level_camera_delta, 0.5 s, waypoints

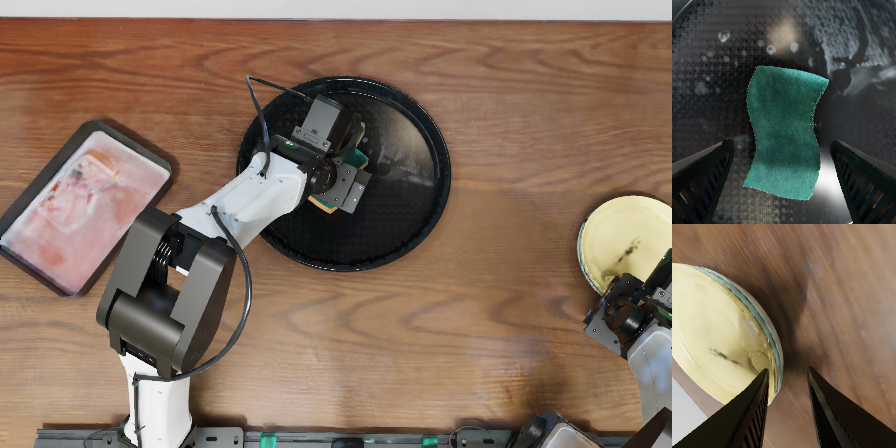R 416 850 162, 24 91 33, -52 41 -75, 36. L -12 844 373, 18 92 35, 89 0 -46, 89. Camera 885, 0 94 33, 100 0 0

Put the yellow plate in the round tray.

R505494509501500499501 L502523501496498501501
